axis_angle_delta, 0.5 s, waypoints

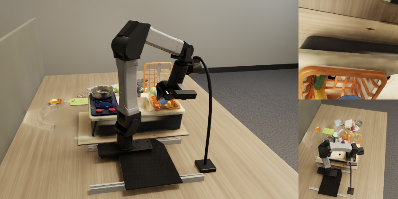R 189 -194 139, 23 19 -95, -21 97 14, 44. Camera -903 115 597, 90 -20 -38, -22 -98 1

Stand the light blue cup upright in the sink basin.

position: 0.2 -0.6 1.7; rotation: -0.85 -0.50 0.18 2.8; gripper: 3.3
